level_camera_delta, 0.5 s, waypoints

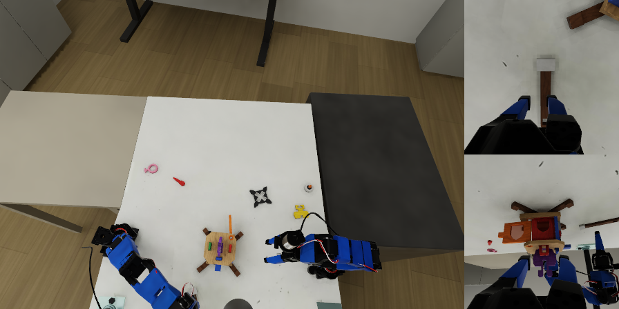R 116 680 81, -74 67 9, -14 -3 -99, 36. L -92 781 -54, 4 100 -3, 96 -3 29, 23. Camera 824, 2 88 47, 100 -2 0

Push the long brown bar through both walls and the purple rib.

R500500500500500500501 L510519504501500501501
